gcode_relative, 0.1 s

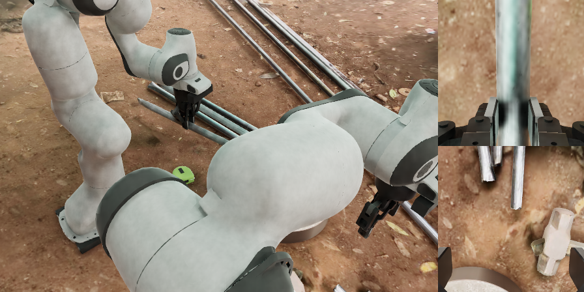R 325 -307 310, -2 2 -100, -100 1 2, 85. L 353 399 106, 1 -5 -100, -98 -21 0, 21. Camera -254 -489 986, 47 56 -68, 77 -63 1

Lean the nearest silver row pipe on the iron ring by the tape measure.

T2 G91 G1 X-6.1 Y-12.2 Z-5.8 A-0.3 B0.1 C0.1 S0.3
